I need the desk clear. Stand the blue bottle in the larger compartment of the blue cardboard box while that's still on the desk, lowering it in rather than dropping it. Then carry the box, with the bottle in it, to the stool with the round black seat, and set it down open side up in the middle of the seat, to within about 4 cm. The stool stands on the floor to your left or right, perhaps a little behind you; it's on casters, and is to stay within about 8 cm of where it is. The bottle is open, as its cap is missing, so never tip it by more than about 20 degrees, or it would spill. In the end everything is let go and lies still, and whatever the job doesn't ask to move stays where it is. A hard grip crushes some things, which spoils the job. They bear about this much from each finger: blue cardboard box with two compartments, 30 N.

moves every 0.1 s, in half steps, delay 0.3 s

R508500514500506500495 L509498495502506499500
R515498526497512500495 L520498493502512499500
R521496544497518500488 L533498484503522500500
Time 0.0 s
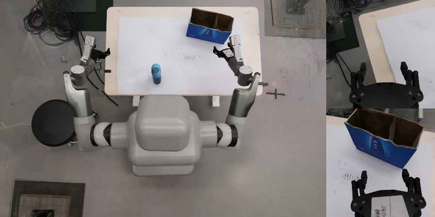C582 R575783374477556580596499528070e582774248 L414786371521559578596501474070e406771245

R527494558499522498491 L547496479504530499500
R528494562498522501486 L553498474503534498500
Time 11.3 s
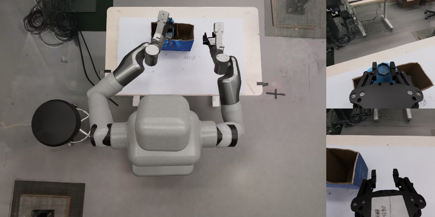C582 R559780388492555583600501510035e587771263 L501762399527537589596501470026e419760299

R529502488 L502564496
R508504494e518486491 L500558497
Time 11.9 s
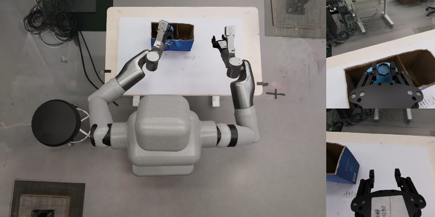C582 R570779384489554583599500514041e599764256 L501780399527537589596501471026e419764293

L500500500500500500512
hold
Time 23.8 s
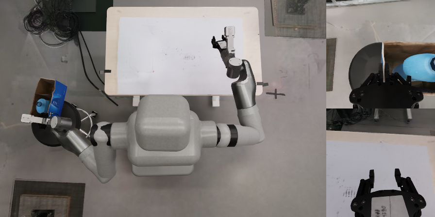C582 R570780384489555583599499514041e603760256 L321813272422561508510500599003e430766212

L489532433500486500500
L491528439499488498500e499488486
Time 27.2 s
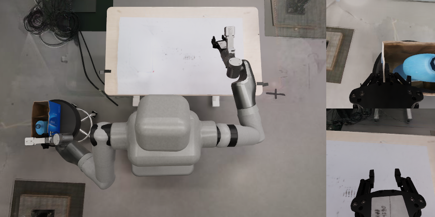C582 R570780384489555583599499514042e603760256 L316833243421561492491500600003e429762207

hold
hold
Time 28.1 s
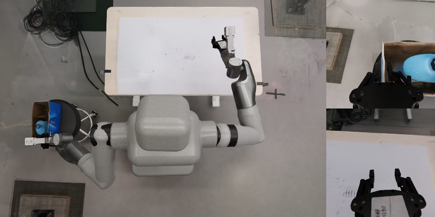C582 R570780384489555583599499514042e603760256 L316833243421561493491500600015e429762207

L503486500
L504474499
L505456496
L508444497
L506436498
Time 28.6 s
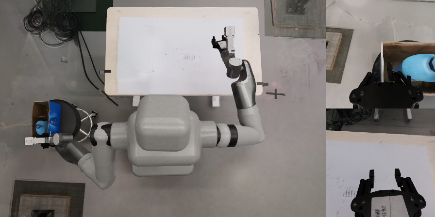C582 R570780384489555583599499514042e603760256 L316832244421561493491500600015e430762206

L506436498
L506444498
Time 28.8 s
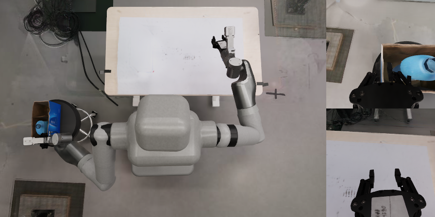C582 R570780384489555583599499514042e603760256 L317827244422562493491500600015e430761205

L506450498e499478478
L503472498e495482484
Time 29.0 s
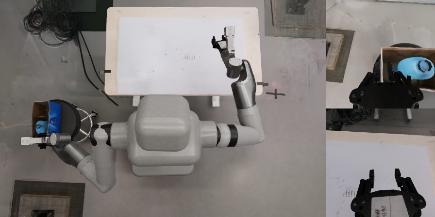C582 R570780384489555583599499514042e603760256 L318821244422562493491500600015e431759203

L498486497
hold
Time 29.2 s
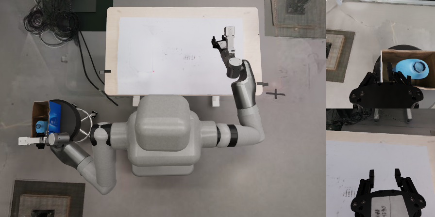C582 R570780384489555583599499514042e603760256 L318816244422562493491500600015e432758201

hold
hold
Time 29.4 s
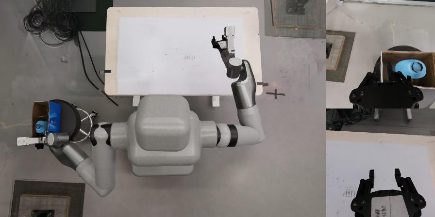C582 R570780384489555583599499514042e603760256 L319814244421561493491500600015e431756200

hold
hold
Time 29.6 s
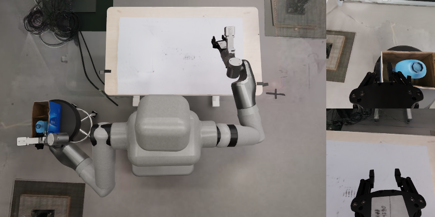C582 R570780384489555583599499514042e603760256 L319814244421561493491500600015e431756200

hold
hold
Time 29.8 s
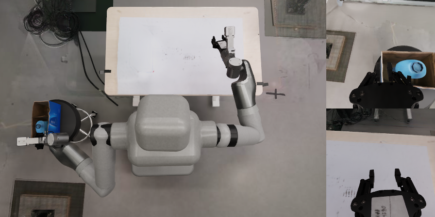C582 R570780384489555583599499514042e603760256 L319814244421561493491500600015e431756200

hold
hold
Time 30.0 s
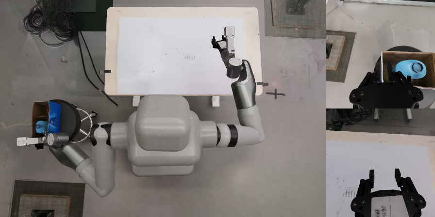C582 R570780384489555583599499514042e603760256 L318813244421561493491500600015e431756200

hold
hold
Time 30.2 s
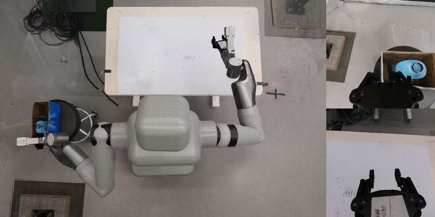C582 R570780384489555583599499514042e603760256 L318813244421561493491500600015e431756200

hold
hold
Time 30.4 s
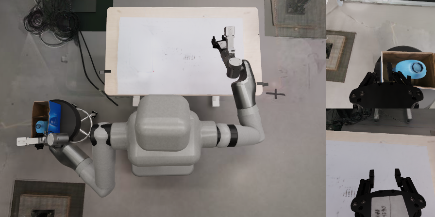C582 R570780384489555583599499514042e603760256 L318813244421561493491500600015e431756200

done
